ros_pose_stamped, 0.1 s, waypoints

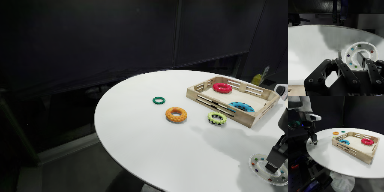R 319 128 15, 1 0 -100, 0 100 0, 46. Camera 292 542 365, 76 -43 -49, -51 -86 -4
pose: {position: {x: 0.3190, y: 0.1282, z: 0.0152}, orientation: {x: 0.001, y: 1.000, z: 0.002, w: 0.003}}
gripper: {position: 0.0459}

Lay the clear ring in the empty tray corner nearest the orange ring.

pose: {position: {x: 0.3227, y: 0.1278, z: 0.0149}, orientation: {x: 0.001, y: 1.000, z: 0.000, w: 0.000}}
